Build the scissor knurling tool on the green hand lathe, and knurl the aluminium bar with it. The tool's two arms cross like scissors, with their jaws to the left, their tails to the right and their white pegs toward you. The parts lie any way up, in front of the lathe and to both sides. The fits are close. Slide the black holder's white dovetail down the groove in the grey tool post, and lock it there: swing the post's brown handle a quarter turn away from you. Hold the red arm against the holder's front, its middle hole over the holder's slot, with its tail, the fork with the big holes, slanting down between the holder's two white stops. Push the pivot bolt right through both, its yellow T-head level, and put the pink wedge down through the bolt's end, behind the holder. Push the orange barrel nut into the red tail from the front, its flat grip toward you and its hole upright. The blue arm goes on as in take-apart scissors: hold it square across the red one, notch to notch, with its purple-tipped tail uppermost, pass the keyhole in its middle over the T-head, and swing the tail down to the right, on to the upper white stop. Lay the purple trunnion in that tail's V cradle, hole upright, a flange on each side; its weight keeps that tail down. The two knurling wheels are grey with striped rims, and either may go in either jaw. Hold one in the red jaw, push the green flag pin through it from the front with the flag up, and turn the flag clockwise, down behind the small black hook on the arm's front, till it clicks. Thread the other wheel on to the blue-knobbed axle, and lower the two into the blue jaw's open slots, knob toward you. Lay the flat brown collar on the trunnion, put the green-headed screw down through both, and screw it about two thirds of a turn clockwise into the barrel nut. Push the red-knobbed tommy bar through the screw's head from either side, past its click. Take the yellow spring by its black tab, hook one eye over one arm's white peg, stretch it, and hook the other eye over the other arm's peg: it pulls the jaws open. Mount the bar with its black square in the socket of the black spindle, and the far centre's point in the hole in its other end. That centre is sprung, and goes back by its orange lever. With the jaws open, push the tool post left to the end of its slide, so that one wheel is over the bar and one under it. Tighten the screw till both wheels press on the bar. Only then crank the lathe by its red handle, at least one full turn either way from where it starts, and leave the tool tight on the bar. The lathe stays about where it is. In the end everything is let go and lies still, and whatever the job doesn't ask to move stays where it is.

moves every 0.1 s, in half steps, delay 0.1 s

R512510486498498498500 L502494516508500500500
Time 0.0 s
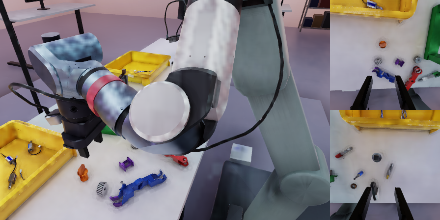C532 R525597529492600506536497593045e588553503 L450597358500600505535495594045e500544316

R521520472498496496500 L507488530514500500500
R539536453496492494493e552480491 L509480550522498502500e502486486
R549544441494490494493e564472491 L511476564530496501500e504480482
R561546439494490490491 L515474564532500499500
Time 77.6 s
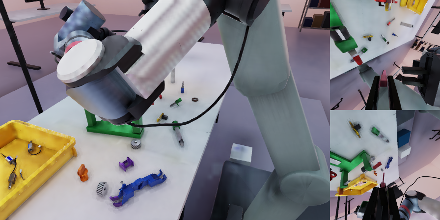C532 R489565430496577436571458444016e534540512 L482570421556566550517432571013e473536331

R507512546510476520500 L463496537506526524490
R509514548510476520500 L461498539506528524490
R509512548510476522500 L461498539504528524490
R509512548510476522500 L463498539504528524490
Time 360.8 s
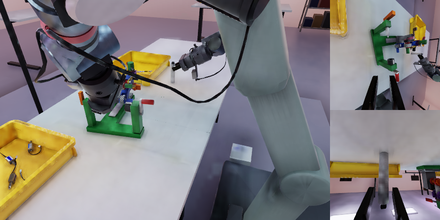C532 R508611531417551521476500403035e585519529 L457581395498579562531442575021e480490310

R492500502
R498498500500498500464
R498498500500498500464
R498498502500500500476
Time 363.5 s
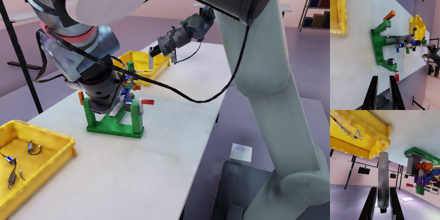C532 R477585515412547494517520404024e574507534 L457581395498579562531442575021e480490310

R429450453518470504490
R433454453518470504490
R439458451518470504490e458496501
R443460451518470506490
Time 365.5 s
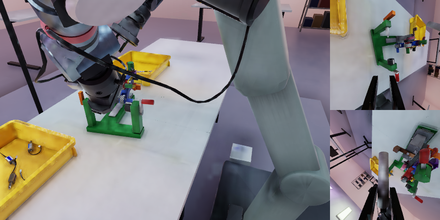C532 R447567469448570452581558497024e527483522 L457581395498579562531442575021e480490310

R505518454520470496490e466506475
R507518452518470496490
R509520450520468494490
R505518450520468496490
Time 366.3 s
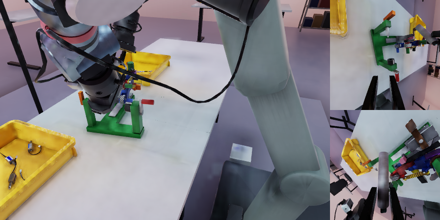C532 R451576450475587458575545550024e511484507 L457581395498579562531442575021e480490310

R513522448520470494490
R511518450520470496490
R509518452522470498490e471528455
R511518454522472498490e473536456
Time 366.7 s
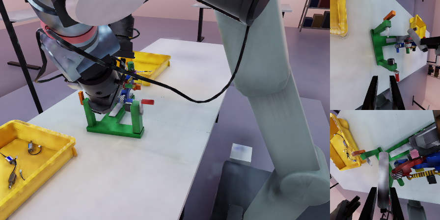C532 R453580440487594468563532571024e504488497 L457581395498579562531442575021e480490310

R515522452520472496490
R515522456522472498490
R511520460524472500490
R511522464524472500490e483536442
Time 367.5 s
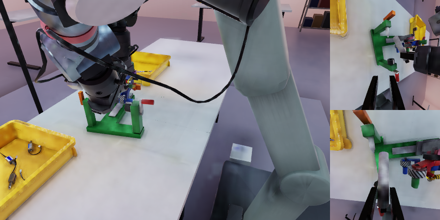C532 R458590425497600499530502595024e496499472 L457581395498579562531442575021e480490310

R508516480520482502490e499530454
R508516480518484502490e501536462
R512516482512486498490
R510512484510488500490
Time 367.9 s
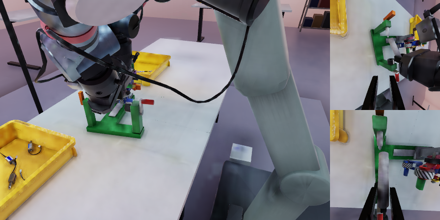C532 R460593421495599513517488598024e496504462 L457581395498579562531442575021e480490310

R504506494506494500490
hold
hold
hold
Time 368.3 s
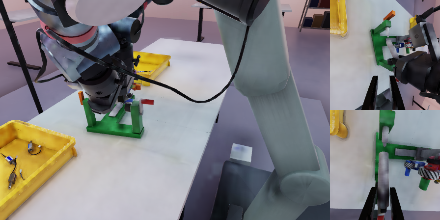C532 R461594419494599516513485598024e496505459 L457581395498579562531442575021e480490310

hold
R494502502502500506490 L496496484
R488506502502502510490 L491490466
R490506502502500510490 L485490458
R490506502502500510490 L487492460
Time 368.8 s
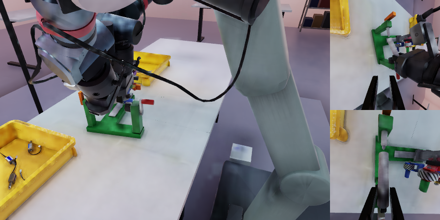C532 R459595420490598517515485598024e496505459 L457580391498578562532442575021e481487309

R494502502e500516506 L492496476
Re500518506 L496500490
R504504498
hold
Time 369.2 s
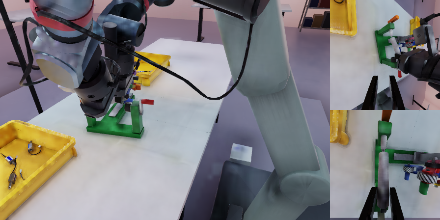C532 R458595420486597518516484598024e496507460 L455579387498579562531442575021e483483309

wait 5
R500502500
R502504498500498498490
R502504498
hold
R498502500
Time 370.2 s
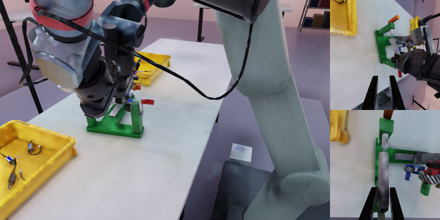C532 R458596420487598517515484598024e496507459 L455579387498579562531442575021e483483309

Re502514504
R498502500500502502490e502514504
R498504500
R496502500500500502490
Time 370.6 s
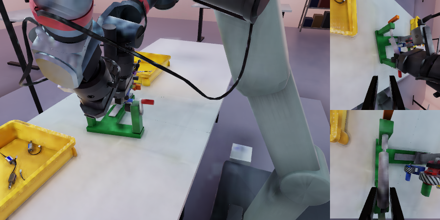C532 R458596420487597518515484598024e496509460 L455579387498579562531442575021e483483309

R496502500
R494502500500500504490
R494504502
R496502502502500504490
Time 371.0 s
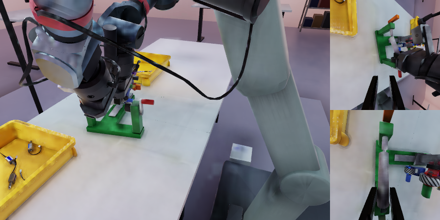C532 R457597420485597518516485598024e496509460 L455579387498579562531442575021e483483309

R494502502
R494502502502500504490
R494502502
R494502502e502510506
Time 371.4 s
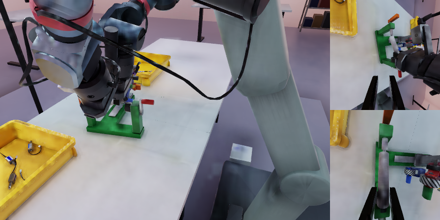C532 R456597420483597519516484597024e496510459 L455579387498579562531442575021e483483309

R492500504500500504490e500510506
R496502502500500504490
R494502502
R494502502
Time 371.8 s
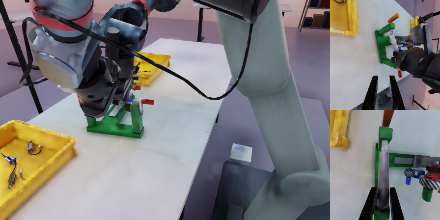C532 R455597420481596519516484597024e497511460 L455579387498579562531442575021e483483309

R494502502500500504490
R494502500
R494502502
R494502502500500504490
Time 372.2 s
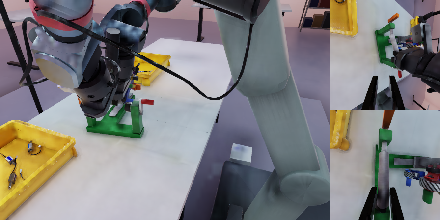C532 R454598421479596519516484597024e497511460 L455579387498579562531442575021e483483309

R496502500
R496502502
R494502502
R492502502502500504490
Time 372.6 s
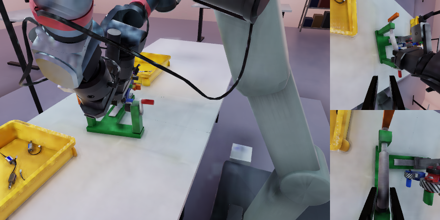C532 R454598421478596519517484597024e497511459 L455579387498579562531442575021e483483309

R494502502
R496502502e502510504
R496500502e502510504
hold
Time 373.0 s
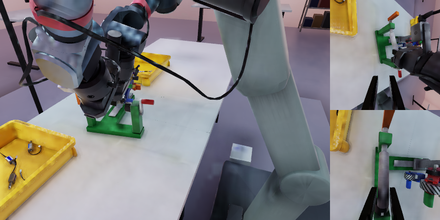C532 R453598421477595520517483597024e497512459 L455579387498579562531442575021e483483309

hold
hold
R494498502496500500490
R490496502492500498490
R494500502494500504490
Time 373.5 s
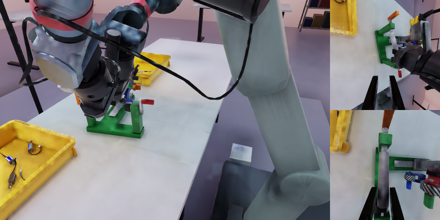C532 R452598421477596519517485597024e497512460 L455579387498579562531442575021e483483309

R498506500500500512490
R500508500502498510490
R500506500502498508490
R502506500500500508490
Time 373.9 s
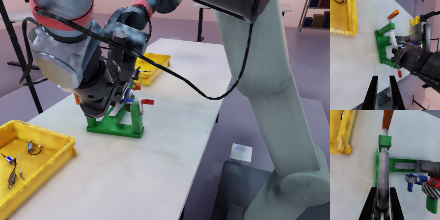C532 R452599421471594518517487598024e497513462 L455579387498579562531442575021e483483309

R502506500502500508490
R500506500502500508490
R500504500e502514504
R500504500502498504490e502516506
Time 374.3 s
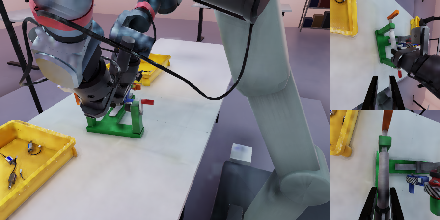C532 R452600421466592519518487597024e497513462 L455579387498579562531442575021e483483309

R502506500500500506490
R502506500500500506490
R502506500502500506490
R502506500502500506490
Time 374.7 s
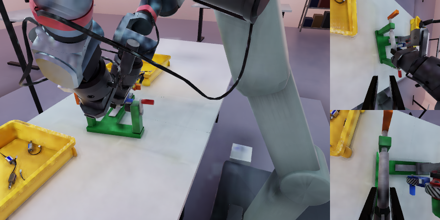C532 R452601421462591519519487597024e497515463 L455579387498579562531442575021e483483309

hold
R502504500500500504490
R502504500500500506490
R500506500502500506490
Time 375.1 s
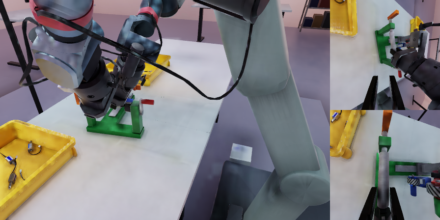C532 R452602421459589520519487597024e498516462 L455579387498579562531442575021e483483309

R500506500502500506490e504518502
R502506500502500506490e506522504
R502504500
hold
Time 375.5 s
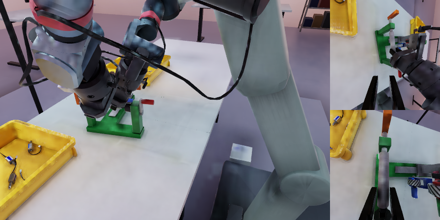C532 R452603421455587521519487597024e498518463 L455579387498579562531442575021e483483309

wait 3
R502500500
R504500498502500502490
R506500498
R504500500
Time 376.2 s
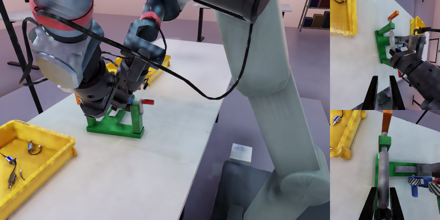C532 R452603421455587522520486597024e498519462 L455579387498579562531442575021e483483309

R504500500502498498490
R504500500
R504500498e504512504
R504500498e504514504
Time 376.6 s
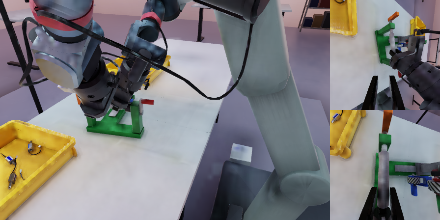C532 R453603421455587522519485597024e498519462 L455579387498579562531442575021e483483309

R504500498498502498490
R504500498
R506500498
R506500498
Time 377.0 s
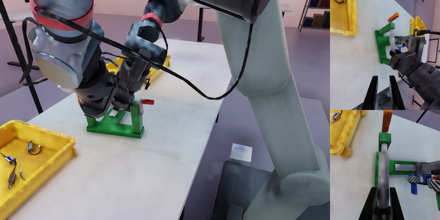C532 R454603421456587522520485597024e499521463 L455579387498579562531442575021e483483309

R506500498
R506500498498500496490
R506502498
R506502498
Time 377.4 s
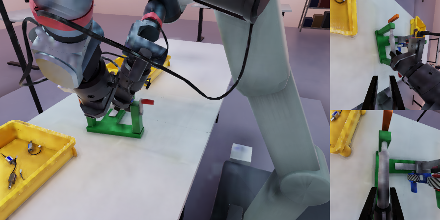C532 R455603420457588522520486597024e499521463 L455579387498579562531442575021e483483309

R506500498
R506500498
R506502500e504512504
R506502500500500498490e504512504
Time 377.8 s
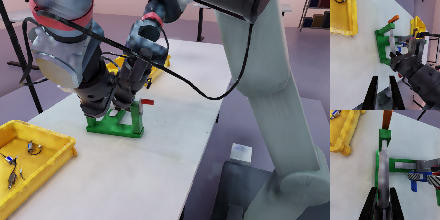C532 R456603420457588522520486597024e499521463 L455579387498579562531442575021e483483309

R508502498
R506500498
R506502498
R500500500
hold
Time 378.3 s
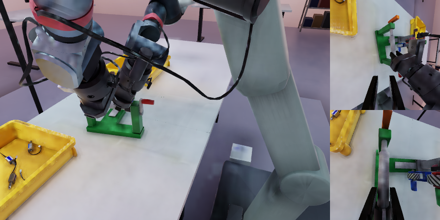C532 R456603420458588522520486597024e499522464 L455579387498579562531442575021e483483309

hold
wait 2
R500500500500500502514
R500500500500500502510
R500500500500500500507
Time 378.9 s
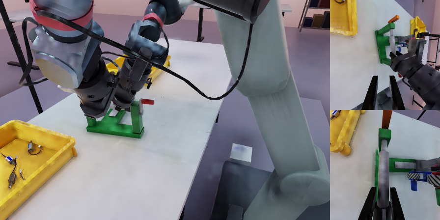C532 R456603420458588522520486597029e499522464 L455579387498579562531442575021e483483309

hold
hold
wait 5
R510480496
R520460490
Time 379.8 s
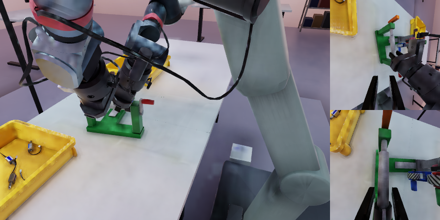C532 R457602420458588522520486597033e499522464 L455579387498579562531442575021e483483309

R508450492492506500500
R494452498484514502500
R486454506480520502500
R486458506480518500500
